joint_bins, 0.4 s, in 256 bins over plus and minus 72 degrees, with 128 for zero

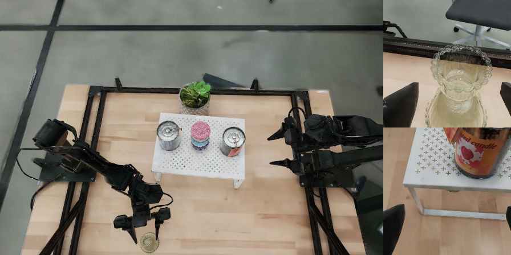R joints 0 39 50 -53 0 1, 2 -238 238, 0 74 -67, 100 -1 -1, 79. L joints -23 100 39 14 45 38, -261 172 69, -85 -17 -50, -19 98 -1, 65. Camera -305 20 1041, 43 1 -90, 2 -100 0

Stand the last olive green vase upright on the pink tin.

128 128 128 128 128 128 255 126 132 129 132 126 125 78
